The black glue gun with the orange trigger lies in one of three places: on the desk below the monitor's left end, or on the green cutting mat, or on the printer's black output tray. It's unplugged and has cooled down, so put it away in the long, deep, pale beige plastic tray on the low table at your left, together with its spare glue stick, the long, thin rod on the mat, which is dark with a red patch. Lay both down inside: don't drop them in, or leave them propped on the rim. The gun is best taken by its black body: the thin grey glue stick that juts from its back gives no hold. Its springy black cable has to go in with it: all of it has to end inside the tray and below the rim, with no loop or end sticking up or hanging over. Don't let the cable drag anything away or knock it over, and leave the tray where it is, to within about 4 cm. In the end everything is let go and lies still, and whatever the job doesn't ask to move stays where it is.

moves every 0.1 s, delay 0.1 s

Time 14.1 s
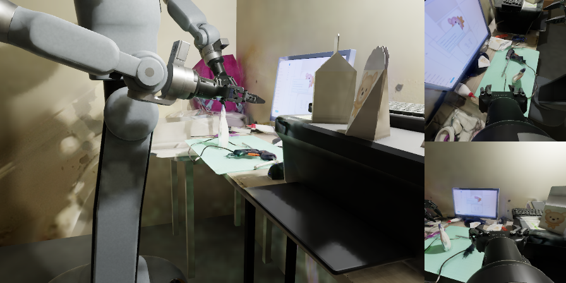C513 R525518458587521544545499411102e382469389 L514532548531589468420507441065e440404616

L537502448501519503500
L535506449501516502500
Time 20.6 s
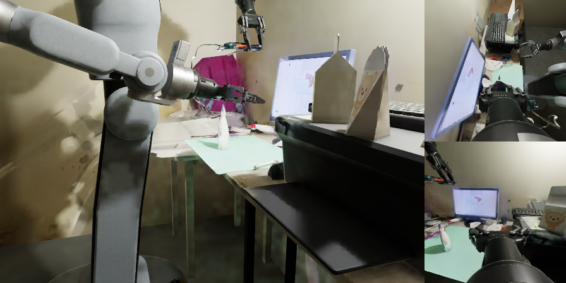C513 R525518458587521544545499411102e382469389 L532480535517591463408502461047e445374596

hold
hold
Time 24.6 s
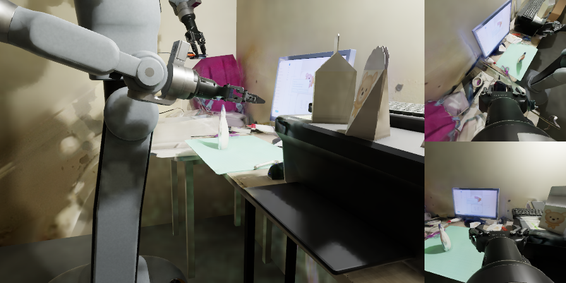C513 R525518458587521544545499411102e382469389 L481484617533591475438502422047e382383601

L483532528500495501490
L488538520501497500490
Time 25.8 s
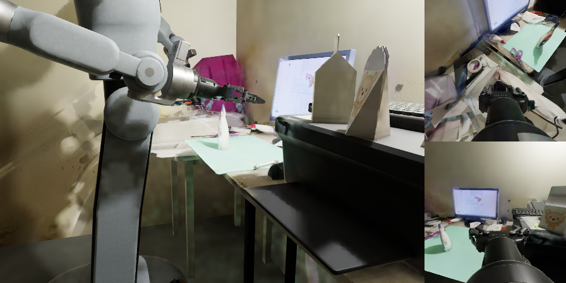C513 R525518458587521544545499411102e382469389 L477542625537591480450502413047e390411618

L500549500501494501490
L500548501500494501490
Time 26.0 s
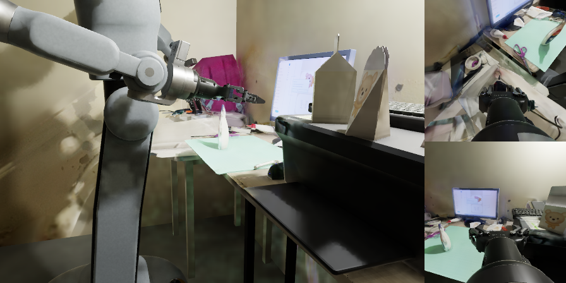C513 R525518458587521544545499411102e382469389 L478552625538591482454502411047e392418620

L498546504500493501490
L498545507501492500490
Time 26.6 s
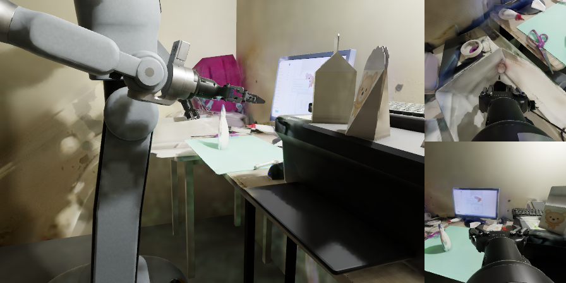C513 R525518458587521544545499411102e382469389 L478576627539591487465501406047e395436622

L498511503
L498507502
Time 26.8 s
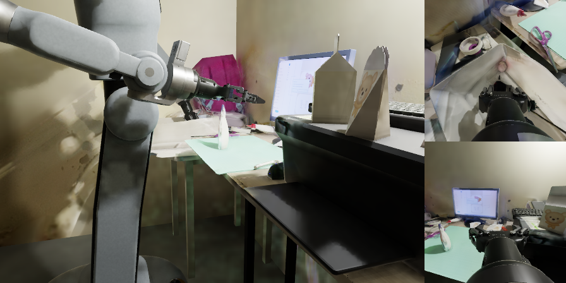C513 R525518458587521544545499411102e382469389 L478578627540591487466501406047e395439622

L498504501
L498502500
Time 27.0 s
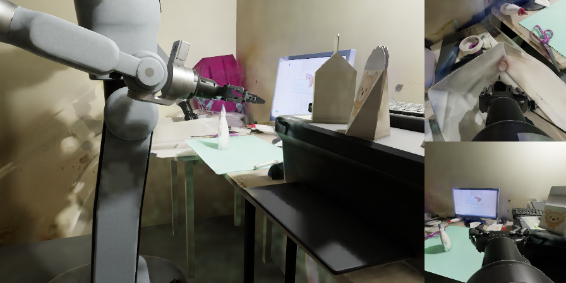C513 R525518458587521544545499411102e382469389 L478579627540591487466501406047e395439622

L498501500
L498501500
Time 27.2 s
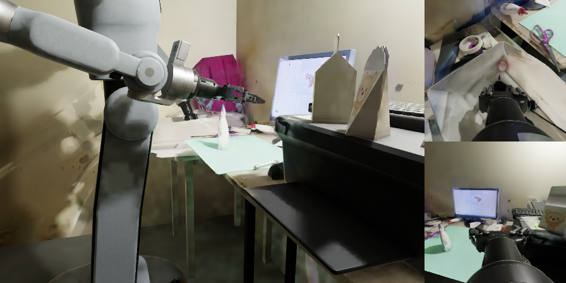C513 R525518458587521544545499411102e382469389 L478579627540591487466501406047e395440622

L498501500
L498501500
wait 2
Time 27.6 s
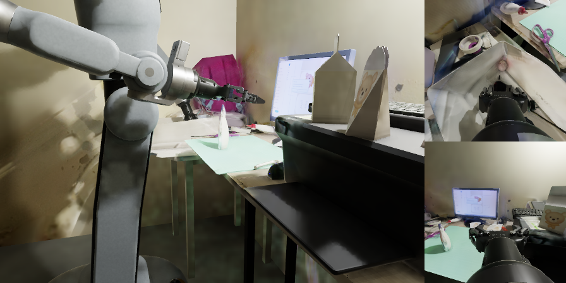C513 R525518458587521544545499411102e382469389 L478579627539591487466501406047e395440622

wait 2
L499500501500500500520
L500500501500500500520
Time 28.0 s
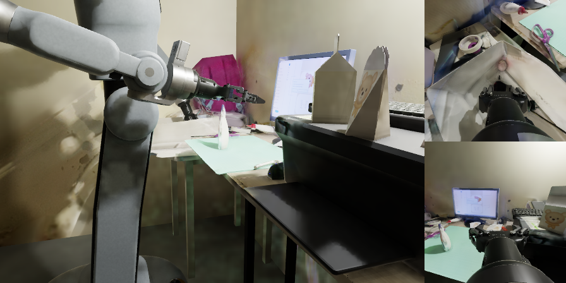C513 R525518458587521544545499411102e382469389 L478579627539591487466501406049e395439622

L500500500500500500517
L500500500500500500505
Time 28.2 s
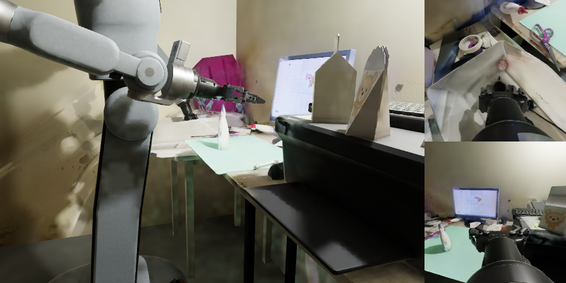C513 R525518458587521544545499411102e382469389 L477579627539591487466501406065e395439622

hold
hold
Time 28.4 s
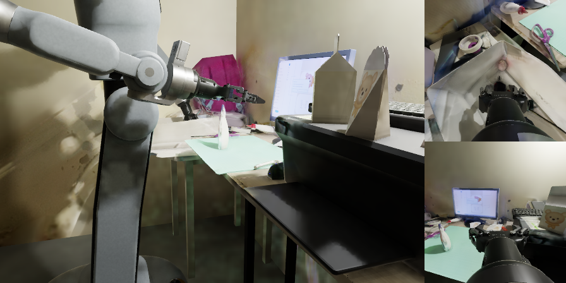C513 R525518458587521544545499411102e382469389 L477579627539591487466501406066e395439622

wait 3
L498495501
L496491501
L492479503
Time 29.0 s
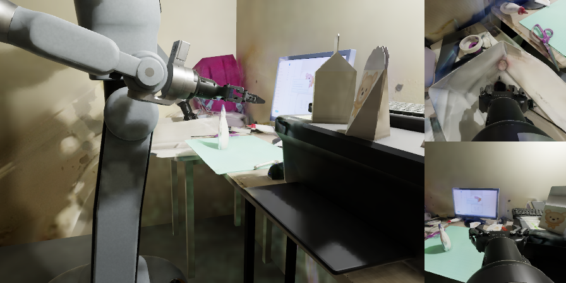C513 R525518458587521544545499411102e382469389 L477578628539591487466502406066e395438622

L488471502
L487461503
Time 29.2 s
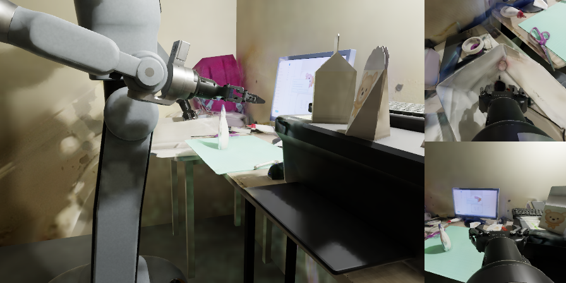C513 R525518458587521544545499411102e382469389 L475573629540591488466502406066e394432622

L489457499
L494449498
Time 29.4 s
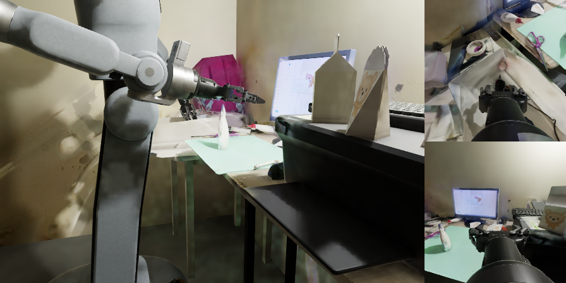C513 R525518458587521544545499411102e382469389 L473565630539591488466502406066e393423621

L497445496
L501446496
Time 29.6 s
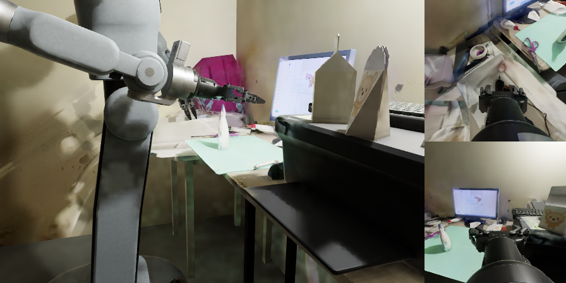C513 R525518458587521544545499411102e382469389 L471551631539591488466502406066e392411619

L502449495
L502464496
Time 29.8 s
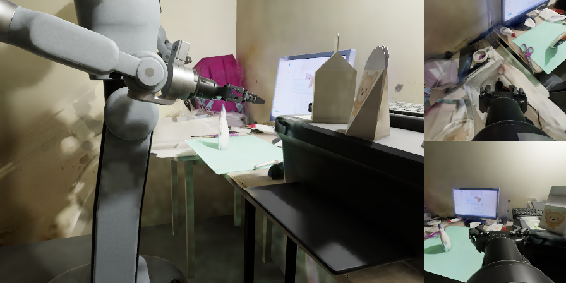C513 R525518458587521544545499411102e382469389 L471543630539591488466502406066e392404616

L502477497e502480492
L500491497e503489496
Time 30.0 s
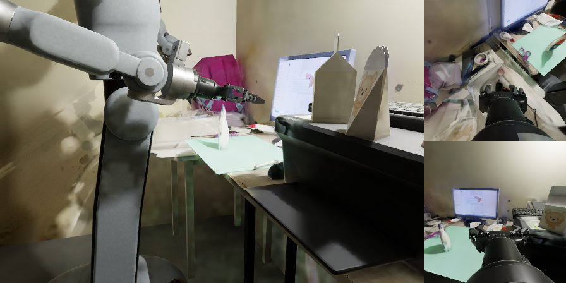C513 R525518458587521544545499411102e382469389 L472535630539591487466502406066e392398614

L500497499
L500501498
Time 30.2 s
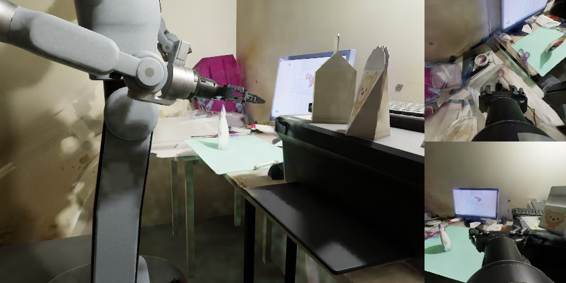C513 R525518458587521544545499411102e382469389 L472534630539591488466502406066e392396613

hold
hold
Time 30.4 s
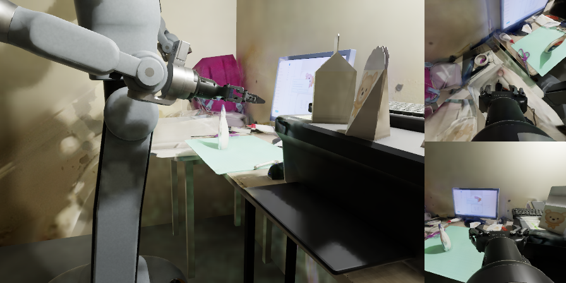C513 R525518458587521544545499411102e382469389 L472534630539591488466502406066e392396613

hold
hold
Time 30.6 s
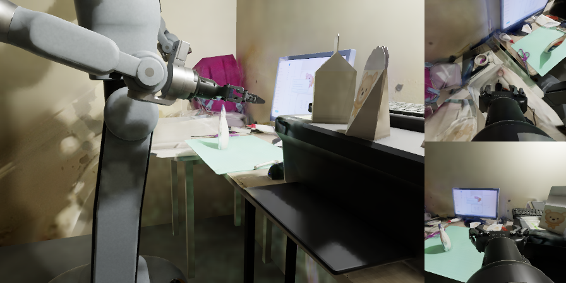C513 R525518458587521544545499411102e382469389 L472534630539591487466502406066e392396613

hold
hold
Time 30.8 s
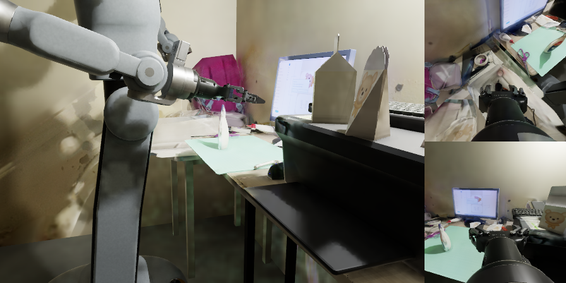C513 R525518458587521544545499411102e382469389 L472534630539591487466502406066e392396613

hold
hold
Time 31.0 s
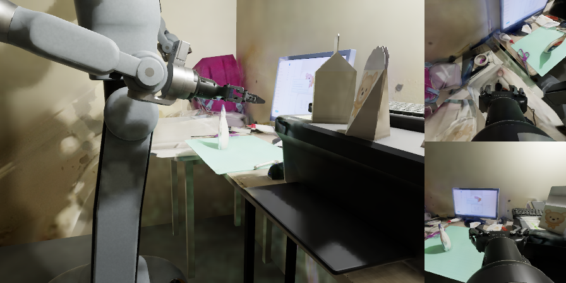C513 R525518458587521544545499411102e382469389 L472534630539591487466502406066e392396613

hold
hold
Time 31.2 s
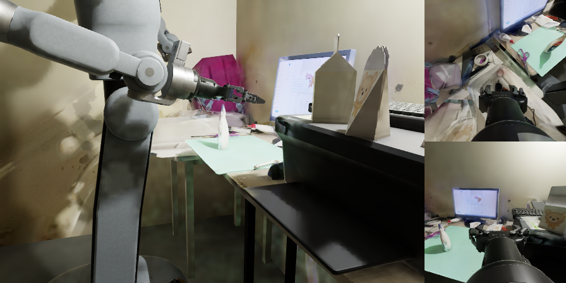C513 R525518458587521544545499411102e382469389 L472534630539591487466502406066e392396613

hold
hold
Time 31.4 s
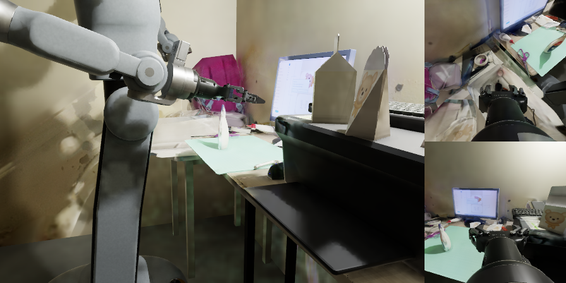C513 R525518458587521544545499411102e382469389 L472534630539591487466502406066e392396613

done
